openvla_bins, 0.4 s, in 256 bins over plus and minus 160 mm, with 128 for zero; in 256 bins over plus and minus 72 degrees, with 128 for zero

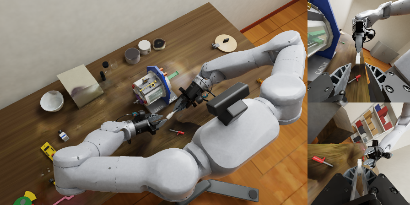R 99 37 1071, -71 70 1, -53 -53 -66, 5. L 44 77 1060, 87 -25 43, 50 44 -75, 35. Camera 1134, 0 -42 -91

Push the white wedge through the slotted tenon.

128 128 128 128 128 128 0 138 125 133 129 130 130 108
